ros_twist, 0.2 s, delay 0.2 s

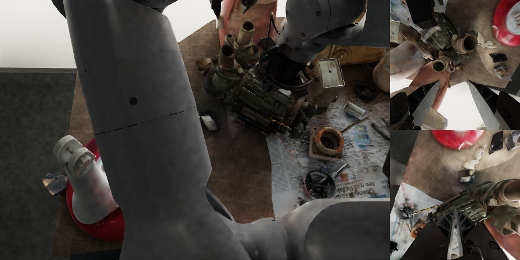R 359 25 177, -4 15 -99, 89 45 3, 0. L 509 107 251, 2 0 -100, -30 95 -1, 55. Camera 2 200 838, 37 -3 -93, 0 -100 3

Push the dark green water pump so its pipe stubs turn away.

right_twist: {linear: {x: 0.051, y: -0.040, z: 0.011}, angular: {x: 0.02, y: 0.07, z: 0.83}}
right_gripper: {position: 0.070}
left_twist: {linear: {x: 0.000, y: 0.000, z: 0.000}, angular: {x: 0.00, y: 0.00, z: 0.00}}
left_gripper: {position: 0.054}
